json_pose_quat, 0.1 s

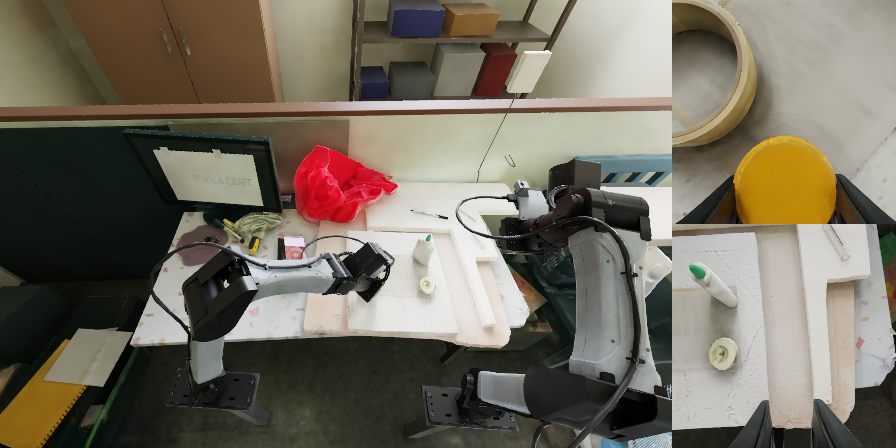R 270 -348 319, 46 1 -89, 1 -100 -1, 21. L 284 -78 87, 42 -40 -81, -70 -72 -1, 45. Camera -122 6 814, 65 3 -76, 6 -100 1
{"right": {"position": [0.270, -0.348, 0.319], "rotation": [0.006, -0.972, -0.002, -0.235], "gripper": 0.021}, "left": {"position": [0.284, -0.078, 0.087], "rotation": [0.111, 0.881, -0.360, 0.286], "gripper": 0.045}}

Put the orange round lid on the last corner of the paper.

{"right": {"position": [0.270, -0.348, 0.318], "gripper": 0.022}, "left": {"position": [0.278, -0.075, 0.064], "rotation": [0.109, 0.884, -0.361, 0.278], "gripper": 0.040}}
